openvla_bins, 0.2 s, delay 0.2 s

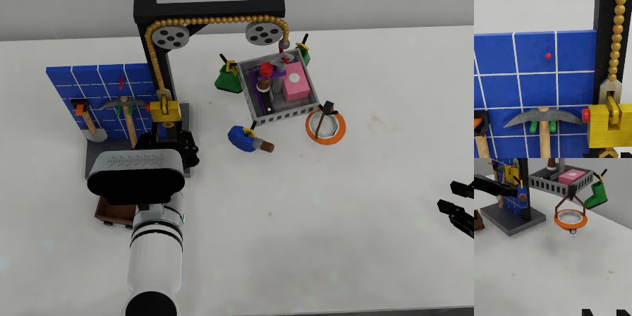R 282 53 687, -63 -25 74, 64 -70 31, 26. L -99 -38 756, -4 -64 77, 100 -4 2, 28. Camera 794, 0 -40 -92

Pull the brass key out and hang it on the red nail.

128 128 128 128 128 128 107 128 127 129 127 127 127 18
